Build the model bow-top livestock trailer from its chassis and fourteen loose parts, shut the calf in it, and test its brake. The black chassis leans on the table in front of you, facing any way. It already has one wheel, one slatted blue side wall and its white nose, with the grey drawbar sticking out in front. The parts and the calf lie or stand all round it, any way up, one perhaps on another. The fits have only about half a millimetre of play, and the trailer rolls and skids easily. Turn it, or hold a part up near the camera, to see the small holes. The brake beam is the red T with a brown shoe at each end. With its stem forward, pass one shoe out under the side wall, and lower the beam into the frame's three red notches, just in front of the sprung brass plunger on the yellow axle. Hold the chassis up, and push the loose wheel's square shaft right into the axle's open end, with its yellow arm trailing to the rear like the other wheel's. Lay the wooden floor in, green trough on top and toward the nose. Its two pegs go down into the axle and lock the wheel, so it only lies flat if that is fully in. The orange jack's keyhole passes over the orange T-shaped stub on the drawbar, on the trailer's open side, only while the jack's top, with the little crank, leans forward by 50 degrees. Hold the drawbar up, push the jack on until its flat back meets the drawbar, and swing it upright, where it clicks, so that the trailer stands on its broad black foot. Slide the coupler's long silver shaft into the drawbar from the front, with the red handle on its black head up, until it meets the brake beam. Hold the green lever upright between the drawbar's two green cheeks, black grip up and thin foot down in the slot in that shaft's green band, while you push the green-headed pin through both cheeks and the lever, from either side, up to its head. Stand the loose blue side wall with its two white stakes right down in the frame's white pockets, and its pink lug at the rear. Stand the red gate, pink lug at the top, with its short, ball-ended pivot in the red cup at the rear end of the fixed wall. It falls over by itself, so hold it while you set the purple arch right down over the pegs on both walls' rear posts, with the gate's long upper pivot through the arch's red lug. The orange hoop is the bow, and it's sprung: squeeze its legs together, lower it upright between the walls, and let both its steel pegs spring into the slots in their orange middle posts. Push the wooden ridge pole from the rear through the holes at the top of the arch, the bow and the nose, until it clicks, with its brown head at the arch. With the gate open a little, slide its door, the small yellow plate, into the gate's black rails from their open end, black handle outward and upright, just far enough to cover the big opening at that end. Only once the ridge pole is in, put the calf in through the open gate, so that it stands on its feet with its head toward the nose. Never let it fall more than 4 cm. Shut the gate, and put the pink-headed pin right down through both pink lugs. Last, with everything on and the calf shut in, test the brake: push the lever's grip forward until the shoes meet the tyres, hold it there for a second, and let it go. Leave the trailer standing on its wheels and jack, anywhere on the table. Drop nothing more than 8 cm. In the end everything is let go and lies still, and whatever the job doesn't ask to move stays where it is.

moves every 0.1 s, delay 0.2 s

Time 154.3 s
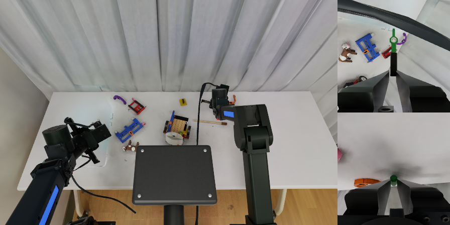C559 R567714393523569568405500532012 L435667327512565575459435564011

R493482490494486498490 L538509493489521491490
R488491479490476497490 L551512491487525489490
R479496460487466496490 L564515489486528487490
R473494447487460497490 L570516488485528487490
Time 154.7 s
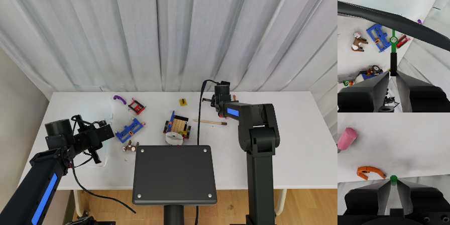C559 R566707390516573567402502521012 L444669326532571563467446577011

R468491441490459498490 L572515487485526486490
R465489439493460500490 L571514487485524486490
R465490437496462502490 L571514486484523486490
R465490437498463503490 L571513486483522486490
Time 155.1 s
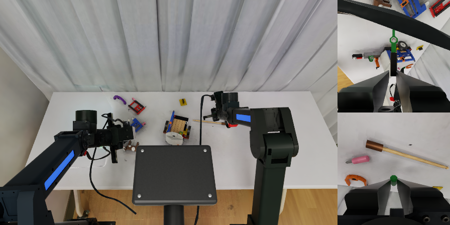C559 R558705369490583555403505475012 L469675324560572534489465593011

R465489437500463505490 L564511486483520486490
R465489437502463507490 L557510486482519486490
R465489438505463510490 L544507488483516487490
R466489440507464512490 L533505488484514489490
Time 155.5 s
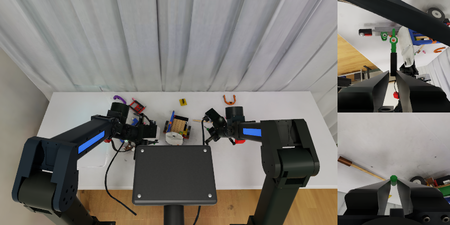C559 R548702344464584541424500435012 L494679321577564502511483598011

R472489453508469512490 L519504489488510492490
R479490466509473511490 L511505490491507494490
R485491478508480510490 L505507492495504496490
R488492484507485509490 L503508493497502498490
